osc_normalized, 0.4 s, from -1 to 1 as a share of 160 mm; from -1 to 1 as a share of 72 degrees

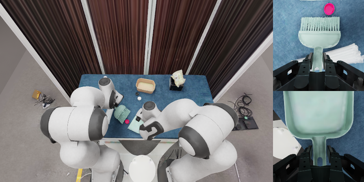R 263 -35 55, -5 -6 -100, 87 -49 -1, 33. L 403 236 116, 4 -5 -100, -89 45 -6, 21. Camera -127 34 1165, 54 3 -84, 6 -100 0

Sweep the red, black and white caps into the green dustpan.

[0.002, 0.002, 0.000, -0.010, 0.004, 0.001, 1.00, -0.057, -0.088, 0.000, -0.002, -0.001, 0.015, 1.00]
